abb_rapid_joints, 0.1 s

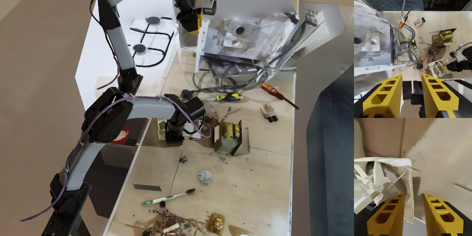R joints 48 128 95 -50 -16 32, 258 86 22, -14 26 -95, 28 -91 -30, 30. L joints 25 81 102 -85 12 22, 274 373 320, 47 0 -88, 0 -100 1, 32. Camera 452 -639 1040, -15 62 -77, 97 25 1
T_ROB_R: MoveAbsJ [48.4,128.0,94.8,-50.4,-16.4,32.1], vmax, fine, tool0;
T_ROB_R: g_MoveTo 29.6;
T_ROB_L: MoveAbsJ [25.1,80.8,101.6,-85.0,11.9,22.3], vmax, fine, tool0;
T_ROB_L: g_MoveTo 32.3;

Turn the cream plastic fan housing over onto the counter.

T_ROB_R: MoveAbsJ [47.9,123.8,100.9,-58.6,-16.5,31.5], vmax, fine, tool0;
T_ROB_R: g_MoveTo 30.0;
T_ROB_L: MoveAbsJ [25.1,80.7,101.6,-85.0,11.9,22.3], vmax, fine, tool0;
T_ROB_L: g_MoveTo 32.4;
